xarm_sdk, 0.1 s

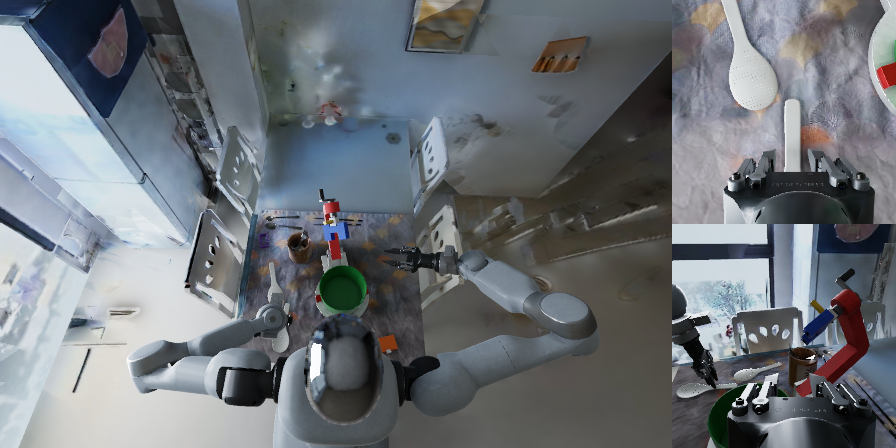R 435 -162 304, 24 91 -34, 97 -26 0, 38. L 272 214 28, 27 -1 -96, -6 -100 0, 39. Camera -87 26 1425, 50 -1 -87, 3 -100 2
right.set_servo_cartesian([435.1, -161.8, 304.4, -179.3, -70.2, 74.5])
right.set_gripper_position(313)
left.set_servo_cartesian([271.5, 213.8, 28.4, -179.7, -15.5, -3.8])
left.set_gripper_position(326)

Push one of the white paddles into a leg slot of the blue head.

right.set_servo_cartesian([435.0, -161.7, 304.5, -179.3, -70.3, 74.4])
right.set_gripper_position(322)
left.set_servo_cartesian([270.8, 213.3, 15.5, -179.8, -15.4, -3.8])
left.set_gripper_position(336)
